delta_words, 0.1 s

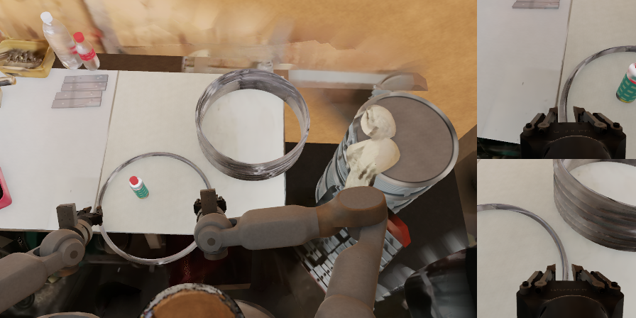R -69 1199 404, -8 80 60, 99 1 12, 27. L -417 1201 365, -7 80 60, 99 0 11, 27. Camera 1259, 2 91 40, 100 -2 0

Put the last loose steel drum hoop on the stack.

R right 2 down 1 away 1 tipaway 0 open 1 L left 1 away 1 tipaway 0 open 1
